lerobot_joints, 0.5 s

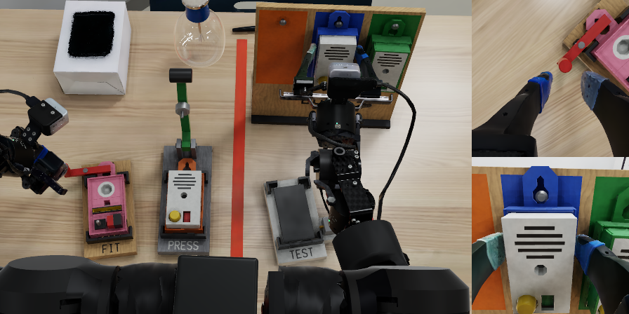R joints 19 9 -19 56 18 -13 24, 465 -149 202, 100 -3 8, -3 -100 1, 60. L joints -28 -55 44 62 -48 -37 35, 314 291 85, 32 -27 -91, -62 -78 1, 27. Camera -99 -8 1012, 42 1 -91, 2 -100 0
{"right_j1.pos": 19.4, "right_j2.pos": 9.0, "right_j3.pos": -18.7, "right_j4.pos": 55.8, "right_j5.pos": 17.8, "right_j6.pos": -13.1, "right_j7.pos": 23.7, "right_grip.pos": 66, "left_j1.pos": -28.1, "left_j2.pos": -55.3, "left_j3.pos": 44.3, "left_j4.pos": 62.4, "left_j5.pos": -48.3, "left_j6.pos": -36.9, "left_j7.pos": 34.9, "left_grip.pos": 30}

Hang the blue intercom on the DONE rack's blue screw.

{"right_j1.pos": 20.6, "right_j2.pos": 8.5, "right_j3.pos": -18.6, "right_j4.pos": 53.5, "right_j5.pos": 18.1, "right_j6.pos": -12.5, "right_j7.pos": 24.8, "right_grip.pos": 21, "left_j1.pos": -28.1, "left_j2.pos": -55.3, "left_j3.pos": 44.3, "left_j4.pos": 62.4, "left_j5.pos": -48.3, "left_j6.pos": -36.9, "left_j7.pos": 34.9, "left_grip.pos": 31}
